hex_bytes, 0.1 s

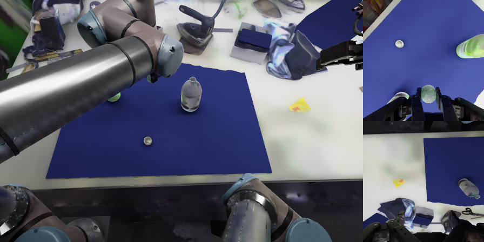R 358 326 309, -1 89 46, -100 -1 0, 87. L -98 550 455, 0 100 0, -69 0 73, 30. Camera 745, 2 89 45, 100 -2 0

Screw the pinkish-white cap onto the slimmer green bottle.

8008008008008008000156C172F7B17FF7FF8DDCB9
